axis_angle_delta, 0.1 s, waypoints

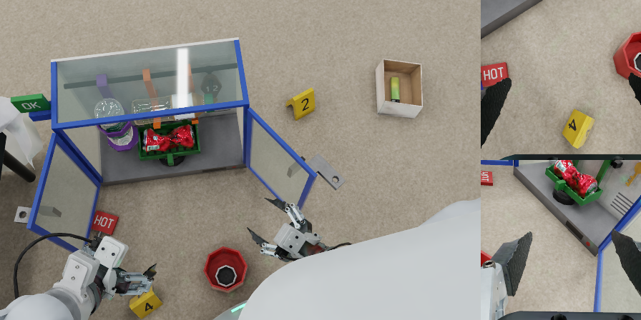R 336 -34 178, 76 50 -41, 62 -74 26, 71. L 316 227 201, 43 -38 -82, -67 -74 0, 100. Camera 103 66 1172, 34 -9 -94, -25 -97 0

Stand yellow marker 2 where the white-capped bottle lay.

right position: -5.7 -11.8 -2.9; rotation: 0.07 0.80 -0.60 15.6; gripper: 7.4
left position: 0.0 0.0 0.0; rotation: 0.97 -0.16 0.20 0.1; gripper: 10.1
